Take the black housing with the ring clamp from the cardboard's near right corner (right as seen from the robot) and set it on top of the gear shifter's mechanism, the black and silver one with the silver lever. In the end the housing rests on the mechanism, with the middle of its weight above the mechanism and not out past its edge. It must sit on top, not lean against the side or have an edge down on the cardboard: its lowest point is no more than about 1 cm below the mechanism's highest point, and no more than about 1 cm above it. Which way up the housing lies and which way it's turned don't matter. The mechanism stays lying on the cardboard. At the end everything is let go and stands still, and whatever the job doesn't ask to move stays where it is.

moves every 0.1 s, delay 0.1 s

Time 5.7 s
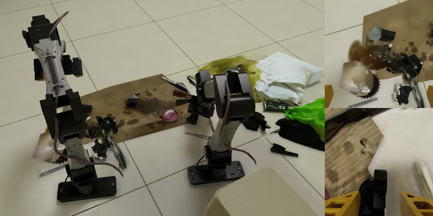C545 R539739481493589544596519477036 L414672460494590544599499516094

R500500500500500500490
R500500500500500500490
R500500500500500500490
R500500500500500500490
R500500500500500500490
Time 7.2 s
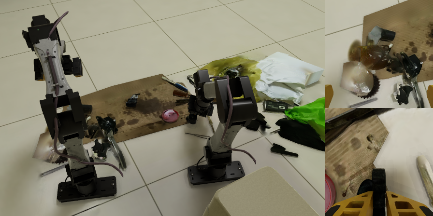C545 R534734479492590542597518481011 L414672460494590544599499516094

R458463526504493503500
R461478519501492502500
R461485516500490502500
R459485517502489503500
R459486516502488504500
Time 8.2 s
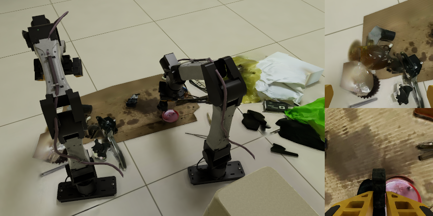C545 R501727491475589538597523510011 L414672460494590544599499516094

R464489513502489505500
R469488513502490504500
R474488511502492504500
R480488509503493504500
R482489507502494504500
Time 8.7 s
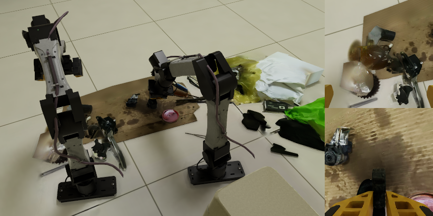C545 R492727494470589535595524519011 L414672460494590544599499516094

R483489508502495504500
R482489509502495504500
R482489508502496503500
R482488508503496503500
R482488508503496503500
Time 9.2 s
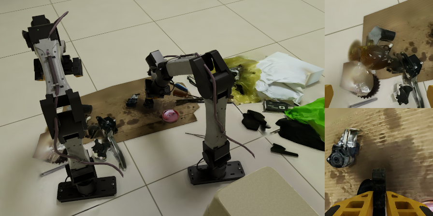C545 R488727495469589534594525521011 L414672460494590544599499516094

R487489508502497503500
R490489508502497503500
R492489507502498503500
R492488506502498503500
R492488506502498503500
R492488506502498503500
R492489506502498503500
R492489506502498503500
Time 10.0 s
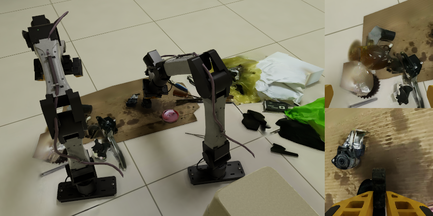C545 R486727496468588535594525522011 L414672460494590544599499516094

R494491504502498503500
R495493503501498502500
R495493503501498502500
R495493503501498502500
R495493503501498502500
R495493503501498502500
R496495502
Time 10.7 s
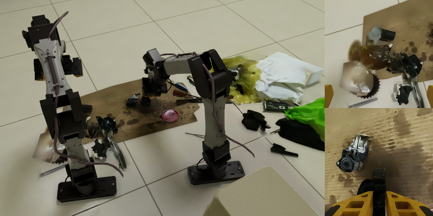C545 R485725497466587535594527523011 L414672460494590544599499516094

R498497501
hold
hold
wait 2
R493501505
R485501510500502500500
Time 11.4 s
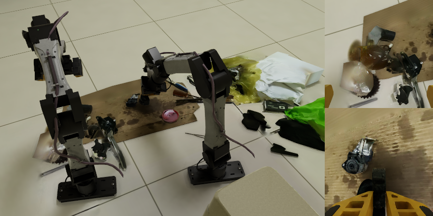C545 R483724498465587536593527525011 L414672460494590544599499516094

R476503514501503501500
R474504514502505502500
R480503512502506502500
R485503513502506501500
R488503512501506500500
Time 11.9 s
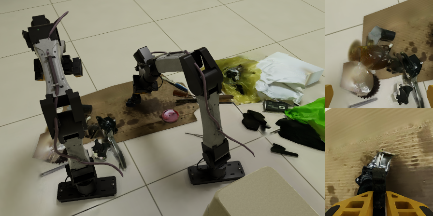C545 R474726502463586536592529524011 L414672460494590544599499516094

R489504512501505500500
R491504509501505500500
R493504508501504499500
R494503507501504499500
R496504506501503499500
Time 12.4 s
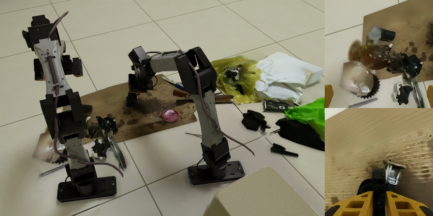C545 R470728505464586537593530523011 L414672460494590544599499516094

R498507505500503499500
R499509504500503498500
R499506503500503498500
R500503503500503499500
R501500503501503499500
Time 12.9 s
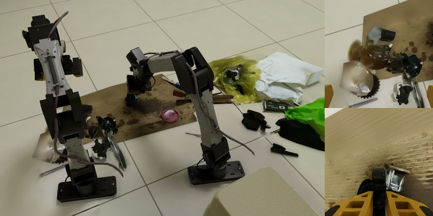C545 R468730506465586536593529522011 L414672460494590544599499516094

R502500502501503499500
R502501502500503499500
R502502501500503499500
R502501501500503499500
R503502501500503499500
R503502501
R503502501
R502502501
R502502501
R502502501
R502502501
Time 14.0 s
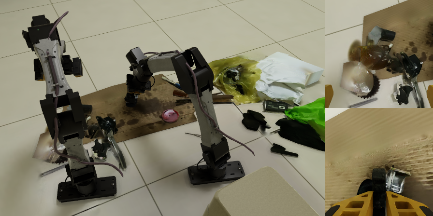C545 R468729506465586537593529521011 L414672460494590544599499516094

R502502501
R502502500
hold
hold
hold
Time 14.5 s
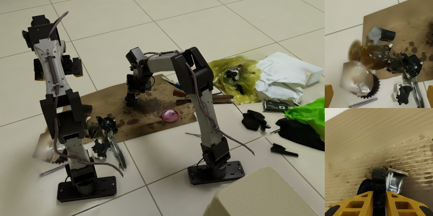C545 R469730507466586537594528520011 L414672460494590544599499516094

hold
R502502498
R503503498499500498500
R503505498
R503506498
R502506498
R502507498499500498500
R502509498
R502510498
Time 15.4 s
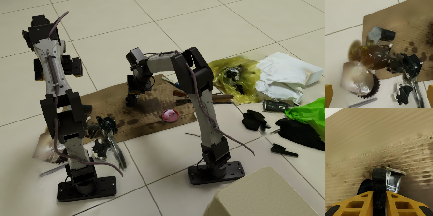C545 R469731507468587537594527519011 L414672460494590544599499516094

R502509498498500498500
R502509498
R502510498
R500500500500500500500
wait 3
R500500500500500500514
R500500500500500500507
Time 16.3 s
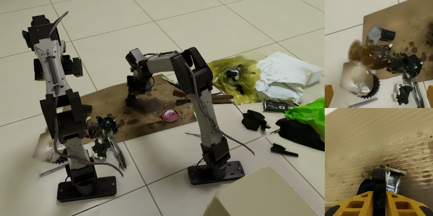C545 R470731506468587537594527519016 L414672460494590544599499516094

hold
hold
hold
hold
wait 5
R501495499501500501540
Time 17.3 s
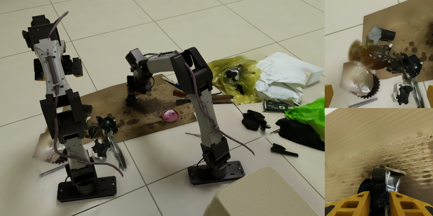C545 R470731506468587537594527519018 L414672460494590544599499516094

R502490498502500501540
R506472492502500502540
R511453487503500502537
R515439482502500502525
R515433483502500502508
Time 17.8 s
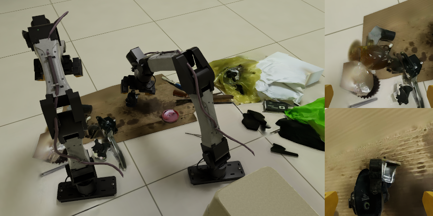C545 R473725502470589534595525518093 L414672460494590544599499516094

R508450491503500503500
R501467499505500504500
R501481500503500503500
R501485500503500502500
R501484500503500502500
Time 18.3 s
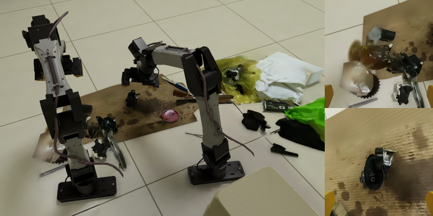C545 R475716500470589535595525518093 L414672460494590544599499516094

R501484500503500502500
R501484500503500502500
R501484500503500503500
R501484500503500503500
R501485500503500502500
R501487500502500502500
R501487500502500502500
R500487500502500502500
R500487500502500502500
R500487500502500502500
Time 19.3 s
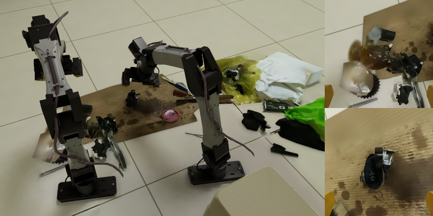C545 R475716500470589535595525518093 L414672460494590544599499516094

R500487501503500503500
R500486501503500503500
R500487501503500503500
R500487501503500503500
R500487501503500503500
R500487501503500502500
R500487501503500503500
R500489501502500502500
R500491501
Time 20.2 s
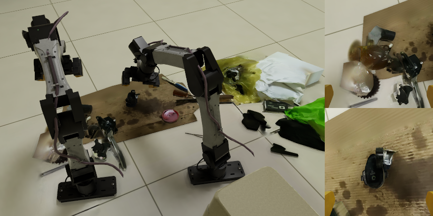C545 R475715500469588536595526519093 L414672460494590544599499516094

R500492501
R500492501
R500492501
R500492501
R500492501
R500493501
R500496500
hold
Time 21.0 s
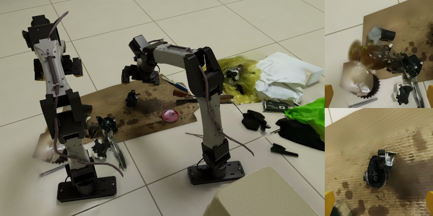C545 R475712500468587537595526519093 L414672460494590544599499516094

hold
hold
hold
hold
hold
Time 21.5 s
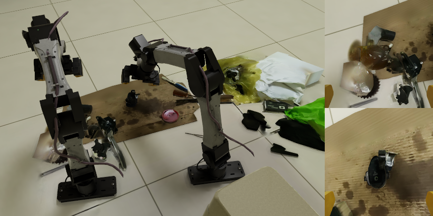C545 R475712500468587537595526519093 L414672460494590544599499516094

done
